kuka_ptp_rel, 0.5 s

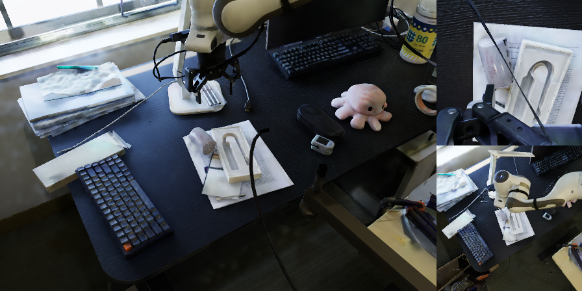R joints 9 50 32 -73 -21 112 -127, 611 388 148, -11 3 -99, -18 -98 0, 88. Camera -81 880 791, 58 -42 -70, -59 -81 0

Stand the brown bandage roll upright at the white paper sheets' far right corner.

PTP_REL {A1 0.03, A2 0.43, A3 0.17, A4 0.38, A5 -0.12, A6 0.11, A7 -1.21}
